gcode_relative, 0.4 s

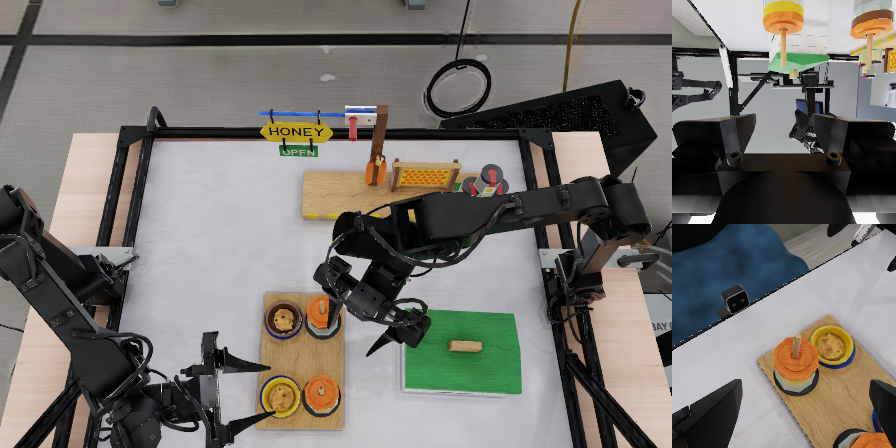R -137 -22 225, -57 41 -71, 58 81 0, 67. L -215 106 208, 16 -95 -27, 99 16 1, 60. Camera -314 8 1000, 43 -1 -90, 0 -100 1

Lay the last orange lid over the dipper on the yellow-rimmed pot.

M2
